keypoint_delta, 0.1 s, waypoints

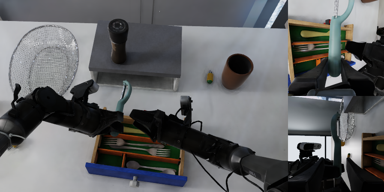R 2 690 318, -88 15 45, 16 99 -2, 42. L -54 703 295, 63 77 10, 77 -63 -9, 24. Camera 861, 2 87 48, 100 -3 0

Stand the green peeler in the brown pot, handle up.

R500506497499495500500504500 L499500501482516501518486497
